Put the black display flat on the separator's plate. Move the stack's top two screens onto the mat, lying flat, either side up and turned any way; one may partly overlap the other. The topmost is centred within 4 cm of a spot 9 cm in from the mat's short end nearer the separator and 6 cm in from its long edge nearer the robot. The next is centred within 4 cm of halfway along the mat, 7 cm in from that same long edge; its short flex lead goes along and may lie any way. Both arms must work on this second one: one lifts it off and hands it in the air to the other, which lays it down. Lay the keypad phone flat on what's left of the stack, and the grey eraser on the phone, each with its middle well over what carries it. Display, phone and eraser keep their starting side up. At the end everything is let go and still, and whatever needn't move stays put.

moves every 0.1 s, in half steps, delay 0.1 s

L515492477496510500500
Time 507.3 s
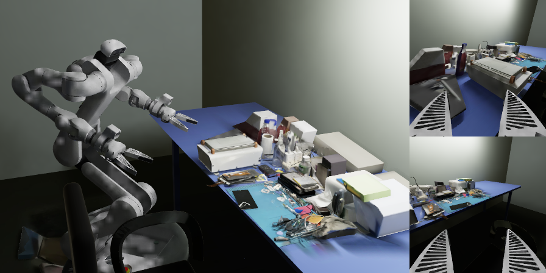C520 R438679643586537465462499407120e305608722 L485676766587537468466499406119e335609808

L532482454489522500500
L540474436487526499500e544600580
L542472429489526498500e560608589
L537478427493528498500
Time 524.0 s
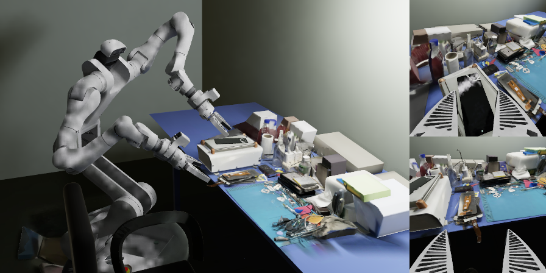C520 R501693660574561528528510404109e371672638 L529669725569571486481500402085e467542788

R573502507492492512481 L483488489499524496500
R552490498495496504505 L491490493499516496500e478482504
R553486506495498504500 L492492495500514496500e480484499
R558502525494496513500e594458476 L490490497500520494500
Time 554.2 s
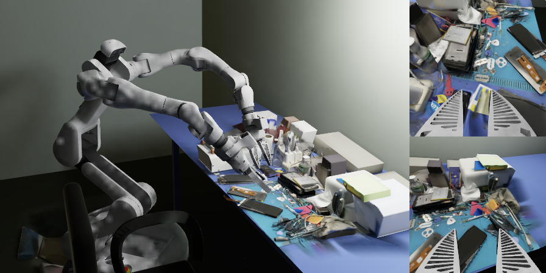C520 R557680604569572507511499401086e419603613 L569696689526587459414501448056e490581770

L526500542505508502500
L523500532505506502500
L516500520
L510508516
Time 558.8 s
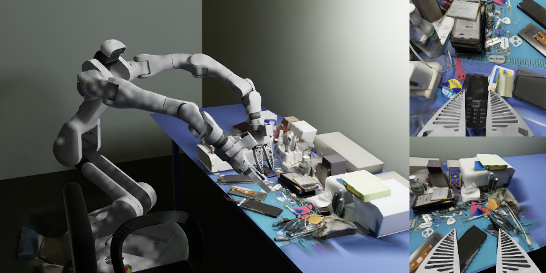C520 R557680604569572507511499401086e418603613 L573708698521590461412501453046e492589768

hold
hold
L490474497500494500500
L483448494500490500500
L467446486498482501500
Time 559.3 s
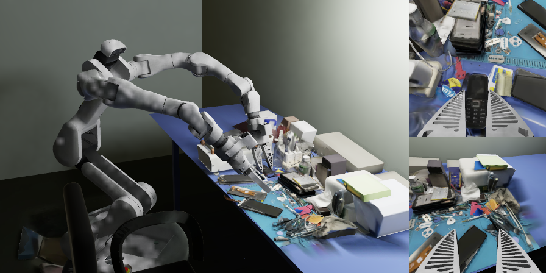C520 R557680604569572507511499401086e418603613 L571704698522590462413500450046e491586770

L458462485499476503500
L448482485501474504500
L448490481501472502500
L443496468501470504500e504512518
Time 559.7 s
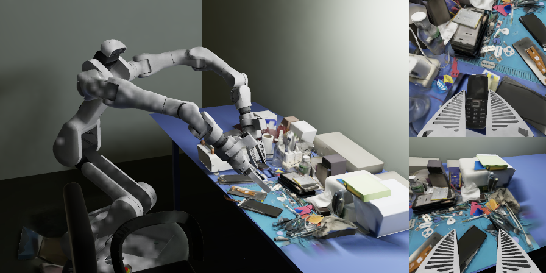C520 R557680604569572507511499401086e418603613 L563699695527590467423499436046e491581776

L445496456501468504500e506518498
L461510476501482504500
L462502471500484500500
L452492462499476498500
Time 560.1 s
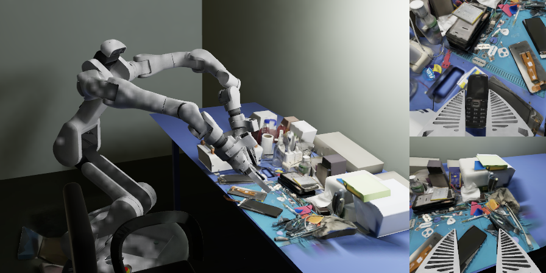C520 R557680604569572507511499401086e418603613 L553699689531591473436499423046e492583777

L449492459497480497500
L456502467497484497500
L462508473499484498500
L468510476499486498500e493490470
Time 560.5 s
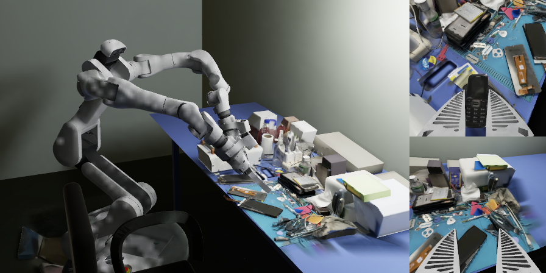C520 R557680604569572507511499401086e418603613 L545698683537590478448500415046e492583775

L473508478497490499500e491480469
L487494481497494497500
L494498483
L497510492
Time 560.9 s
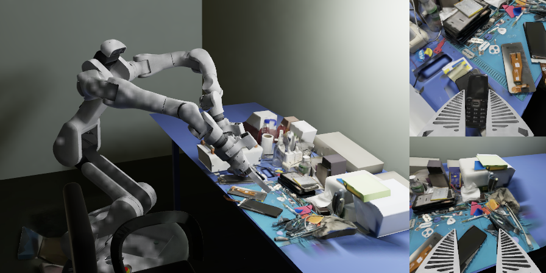C520 R557680604569572507511499401086e418603613 L540700680539590480453500412046e490581770

L498514494e490482474
L498510494499498498500e487476471
L505492483
L500500487
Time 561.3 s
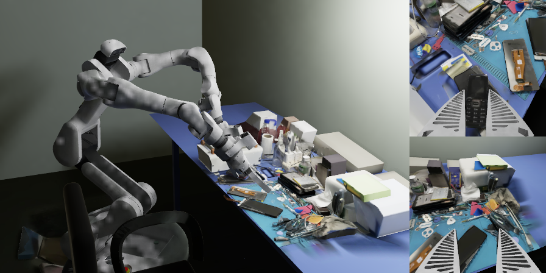C520 R557680604569572507511499401086e418603613 L539703680539590481454501411046e489580767

L498508494
L498508494e494490483
L500504494e492488484
L502492489
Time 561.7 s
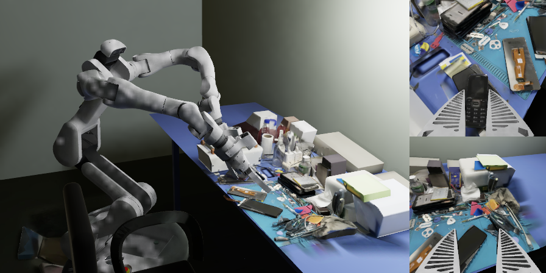C520 R557680604569572507511499401086e418603613 L538705680539590481454501411046e489579766

L504494492
L504496494
L503496497
hold
